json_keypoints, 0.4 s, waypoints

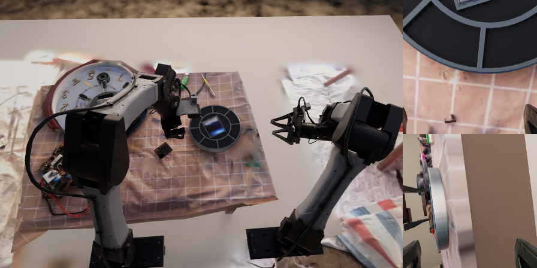R 378 -291 8, 38 87 -31, -8 -30 -95, 78. L 399 67 43, 5 -25 -97, -99 -13 -2, 98. Camera 0 -1 702, 47 -1 -88, -7 -100 -2
{"right": {"points": [333.0, -395.4, 45.4, 382.3, -275.9, 54.4, 374.0, -305.6, -38.5]}, "left": {"points": [392.8, 97.3, 158.8, 340.4, 59.1, 41.8, 457.6, 74.4, 44.0]}}

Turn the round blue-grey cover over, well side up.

{"right": {"points": [330.9, -393.5, 44.5, 382.8, -275.9, 59.3, 371.9, -299.3, -34.1]}, "left": {"points": [391.3, 94.9, 157.6, 335.0, 55.4, 42.9, 452.3, 69.3, 41.4]}}
